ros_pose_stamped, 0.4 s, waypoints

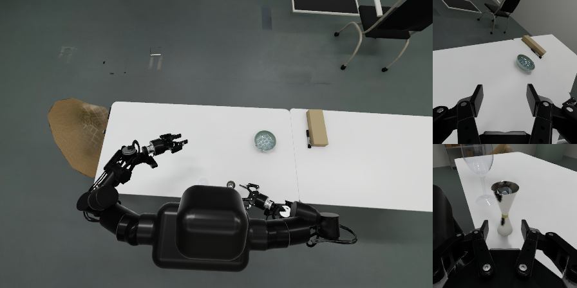R 191 -168 71, 41 83 -38, 90 -44 0, 59. L 418 135 247, 50 -79 -37, -65 -62 45, 63. Camera 42 -32 1212, 34 0 -94, 4 -100 2
right_pose: {position: {x: 0.1911, y: -0.1676, z: 0.0711}, orientation: {x: -0.703, y: -0.440, z: -0.474, w: 0.295}}
right_gripper: {position: 0.0587}
left_pose: {position: {x: 0.4177, y: 0.1349, z: 0.2466}, orientation: {x: 0.800, y: -0.208, z: 0.411, w: 0.386}}
left_gripper: {position: 0.0635}

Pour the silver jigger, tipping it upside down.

right_pose: {position: {x: 0.2031, y: -0.1440, z: 0.0605}, orientation: {x: -0.702, y: -0.441, z: -0.474, w: 0.298}}
right_gripper: {position: 0.0524}
left_pose: {position: {x: 0.4177, y: 0.1349, z: 0.2467}, orientation: {x: 0.800, y: -0.208, z: 0.410, w: 0.386}}
left_gripper: {position: 0.0648}
